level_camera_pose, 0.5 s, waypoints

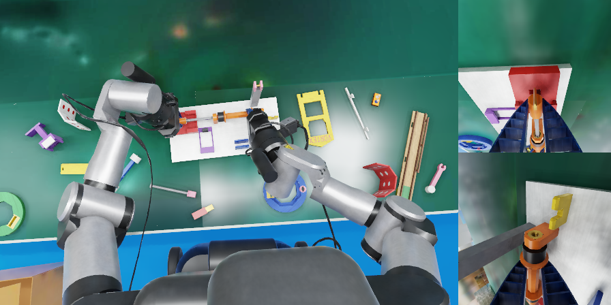R 54 1026 273, -24 70 67, 11 71 -70, 17. L -145 1024 252, 27 96 3, -12 0 99, 18. Camera 1071, 0 99 15, 100 0 0
R514757318476570567511571430017 L464756313527596503488500599018

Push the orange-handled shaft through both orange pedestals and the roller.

R514757318476570567511571430000 L466756313527596504488500599000
